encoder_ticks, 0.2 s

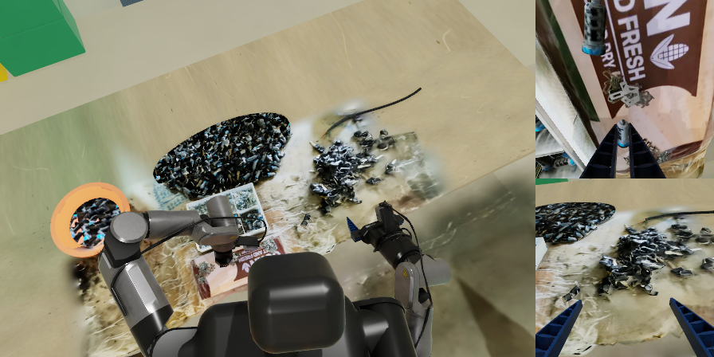R joints 18 -21 -32 -142 122 -70 71, 342 -308 139, 78 24 -57, 26 -96 -4, 101. L joints -92 51 -100 -109 -89 -68 -81, 281 163 18, -13 13 -98, -99 -8 12, 11. Camera 13 6 1215, 41 -2 -91, -10 -99 -2
2252,1813,1683,435,3441,1247,2861,101,1004,2629,905,809,1031,1272,1131,11

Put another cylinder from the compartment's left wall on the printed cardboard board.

2252,1813,1683,435,3441,1247,2861,101,1006,2624,905,813,1029,1273,1131,25
